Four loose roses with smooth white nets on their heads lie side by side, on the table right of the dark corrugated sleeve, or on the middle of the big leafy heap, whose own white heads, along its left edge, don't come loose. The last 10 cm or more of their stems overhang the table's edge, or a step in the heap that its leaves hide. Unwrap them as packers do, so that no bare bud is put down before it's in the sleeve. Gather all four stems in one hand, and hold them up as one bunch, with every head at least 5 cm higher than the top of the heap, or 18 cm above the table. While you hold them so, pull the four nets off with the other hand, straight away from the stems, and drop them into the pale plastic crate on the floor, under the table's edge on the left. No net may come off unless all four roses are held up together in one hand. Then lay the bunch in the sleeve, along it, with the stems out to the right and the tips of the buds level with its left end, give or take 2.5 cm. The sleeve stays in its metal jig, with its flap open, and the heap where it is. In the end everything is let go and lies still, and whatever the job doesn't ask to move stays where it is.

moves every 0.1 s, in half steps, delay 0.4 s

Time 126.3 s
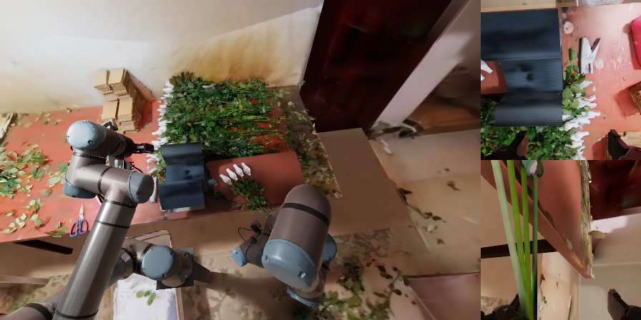C558 R551768328575536556536407511087 L396672371495589545400497494087

R498498499503500499460
R498500499500500500460
R498500499500500500460
R500500500500500500471
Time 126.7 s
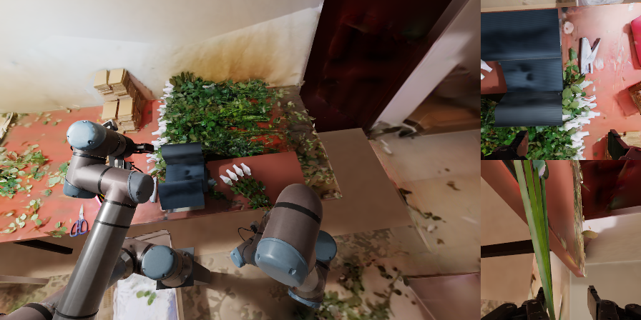C558 R551767328577530556531405507047 L396672371495589545400497494087

R500500500500500500485
R500500500500500500492
R500500500500500500493
R500500500500500500493
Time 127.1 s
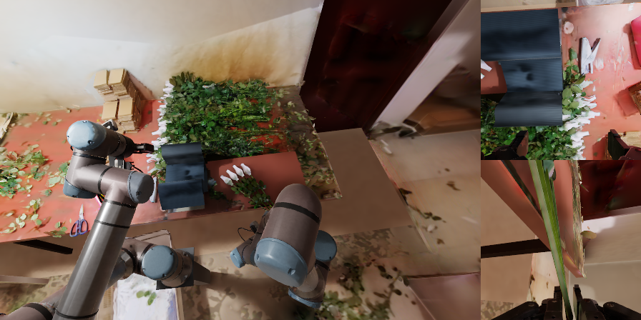C558 R551767328577529557531405506015 L396672371495589545400497494087

R500500500500500500493
L496502499
L487506494494500500500
L474514488485500502500
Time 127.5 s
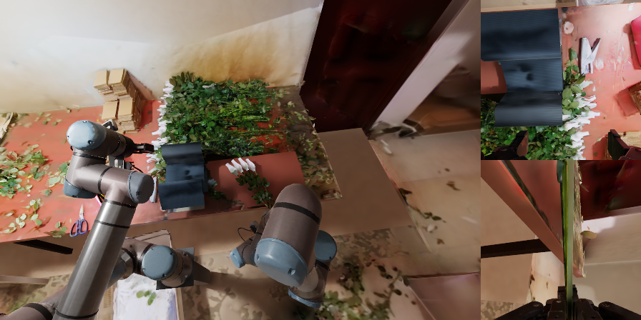C558 R551767328577529557531405506007 L396672371495589545400497494087

L454524479475500500500
L437532468465502497500
L421540456456502493500
L407544443448502486500
L396546430442500478500
L388544417441498467500
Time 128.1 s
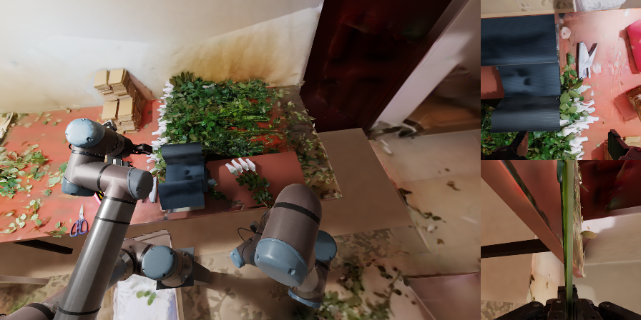C558 R551767328577529557531405506007 L394674369495592540400497494087

L385540405443496455500
L382534396447492441500
L382524389456488427500
L381514385468482416500
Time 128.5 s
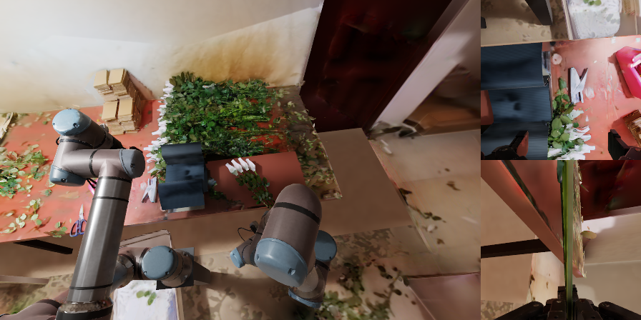C558 R551767328577529557531405506007 L383679363499598520400500496087

L381502385481474408500
L377490386496466405500
L370480388511458405500
L361474389525450407500
